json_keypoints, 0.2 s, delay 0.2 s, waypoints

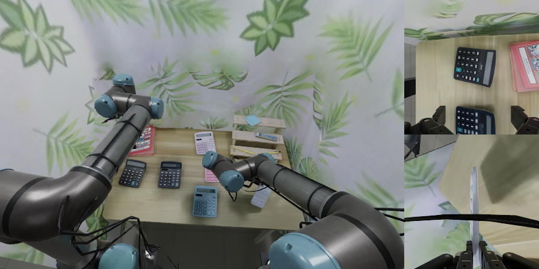R 348 -233 153, 1 -82 -58, 70 42 -58, 11. L 482 361 244, -22 0 -98, 98 0 -22, 88. Camera -65 48 986, 63 0 -77, 3 -100 2
{"right": {"points": [346.5, -135.1, 222.4, 337.1, -239.7, 162.3, 359.1, -226.5, 144.2]}, "left": {"points": [508.0, 360.2, 360.9, 534.3, 360.3, 232.1, 429.3, 360.9, 255.6]}}

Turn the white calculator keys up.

{"right": {"points": [387.8, -136.8, 155.0, 387.5, -240.6, 94.0, 388.7, -229.1, 77.7]}, "left": {"points": [508.6, 359.4, 360.6, 534.0, 360.1, 231.7, 429.5, 360.5, 255.7]}}
